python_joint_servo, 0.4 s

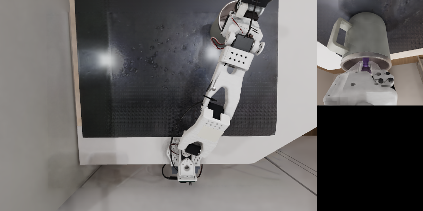R joints 20 48 -51 55 93, 341 -120 88, 59 -20 -78, 35 94 2, 9. Camera 163 30 553, -8 9 -99, -3 -100 -8
arm.servo_j([0.355, 0.831, -0.890, 0.965, 1.622])
arm.gripper.move(0.009)

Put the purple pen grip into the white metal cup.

arm.servo_j([0.356, 0.888, -0.934, 0.981, 1.622])
arm.gripper.move(0.000)
